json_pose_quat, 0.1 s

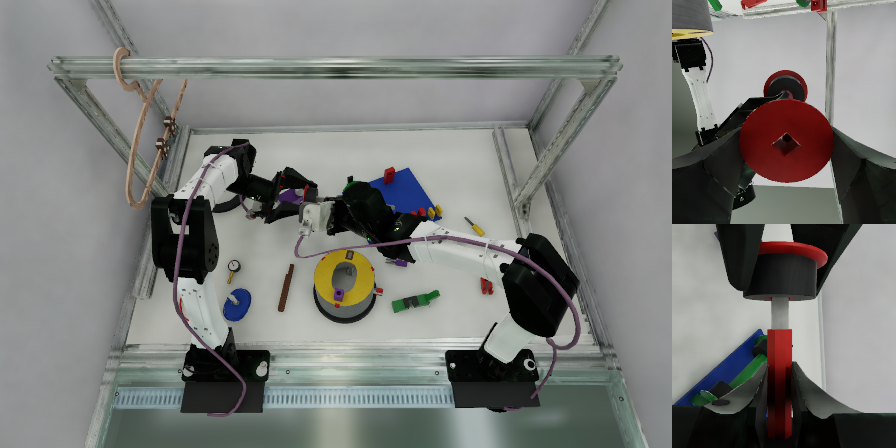R 345 36 199, 65 60 -47, 64 -11 76, 18. L 361 106 194, -10 -86 -51, 99 -15 6, 65. Camera -167 16 969, 51 3 -86, -1 -100 -4
{"right": {"position": [0.345, 0.036, 0.199], "rotation": [0.074, 0.540, 0.664, 0.511], "gripper": 0.018}, "left": {"position": [0.361, 0.106, 0.194], "rotation": [0.342, 0.666, 0.557, -0.359], "gripper": 0.065}}

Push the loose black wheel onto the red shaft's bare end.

{"right": {"position": [0.346, 0.038, 0.199], "rotation": [0.069, 0.539, 0.663, 0.515], "gripper": 0.004}, "left": {"position": [0.357, 0.091, 0.198], "rotation": [0.346, 0.667, 0.547, -0.370], "gripper": 0.051}}
